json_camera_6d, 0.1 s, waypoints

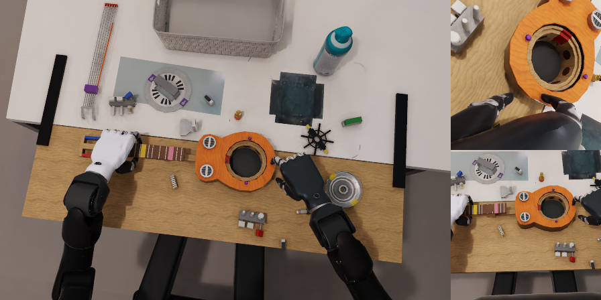R 127 56 996, -44 0 90, -34 -92 -17, 37, tips -16 91 168, -16 150 178, -33 104 137, -39 104 115, -53 104 115. L -224 5 1010, 50 23 83, 26 -96 10, 33, tips 42 106 148, 42 164 146, 50 116 106, 63 116 91, 86 113 82. Camera 1038, 0 -20 -98
{"right": {"position": [0.127, 0.056, 0.996], "rotation": [-0.829, 0.380, -0.411, -0.341, -0.925, -0.167], "gripper": 0.037, "thumb": [-0.016, 0.091, 0.168], "index": [-0.016, 0.150, 0.178], "middle": [-0.033, 0.104, 0.137], "ring": [-0.039, 0.104, 0.115], "little": [-0.053, 0.104, 0.115]}, "left": {"position": [-0.224, 0.005, 1.010], "rotation": [-0.823, -0.166, 0.544, 0.261, -0.960, 0.102], "gripper": 0.033, "thumb": [0.042, 0.106, 0.148], "index": [0.042, 0.164, 0.146], "middle": [0.050, 0.116, 0.106], "ring": [0.063, 0.116, 0.091], "little": [0.086, 0.113, 0.082]}}

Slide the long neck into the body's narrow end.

{"right": {"position": [0.129, 0.075, 1.018], "rotation": [-0.836, 0.352, -0.420, -0.349, -0.933, -0.088], "gripper": 0.042, "thumb": [-0.016, 0.092, 0.168], "index": [-0.016, 0.150, 0.178], "middle": [-0.033, 0.104, 0.137], "ring": [-0.039, 0.104, 0.115], "little": [-0.053, 0.104, 0.115]}, "left": {"position": [-0.216, 0.005, 1.010], "rotation": [-0.821, -0.180, 0.542, 0.268, -0.960, 0.087], "gripper": 0.000, "thumb": [0.042, 0.105, 0.148], "index": [0.042, 0.164, 0.146], "middle": [0.050, 0.116, 0.106], "ring": [0.063, 0.116, 0.091], "little": [0.086, 0.113, 0.082]}}
